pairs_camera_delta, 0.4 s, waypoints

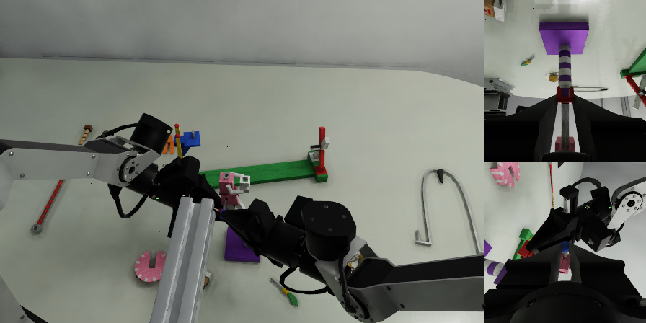R -22 91 627, -80 -28 53, -26 -64 -72, 9. L -36 94 707, 81 43 39, 8 -75 65, 18. Camera 708, 0 -67 -75

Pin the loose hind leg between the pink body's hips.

R: position x=+1 y=-3 z=+1 rotation rx=+0.0 ry=+0.6 rz=+0.2 grip=-9 | L: position x=+0 y=+0 z=+0 rotation rx=+0.1 ry=+0.1 rz=+0.0 grip=-18
